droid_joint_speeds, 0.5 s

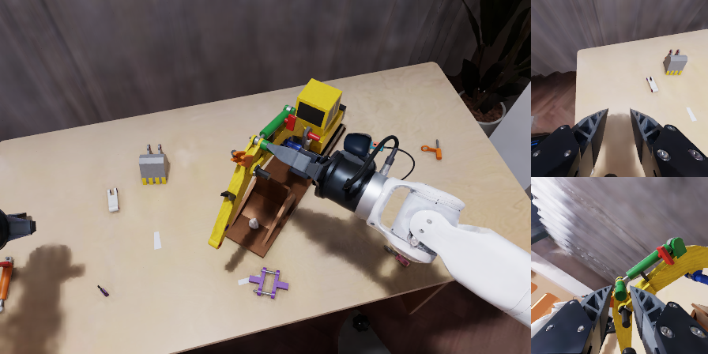R joints -84 -41 62 -118 99 7 0, 466 -47 271, 71 70 0, 42 -43 -80, 27. L joints 11 -11 6 -89 -87 39 -1, 506 423 146, 56 -9 -83, -17 -98 -1, 32. Camera 84 62 819, 52 -12 -84, -23 -97 0

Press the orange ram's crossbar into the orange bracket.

[0.00, 0.00, 0.00, 0.00, 0.00, 0.00, 0.00, 0.68, 0.13, 0.10, 0.11, 0.18, 0.16, -0.24, -0.27, 0.61]
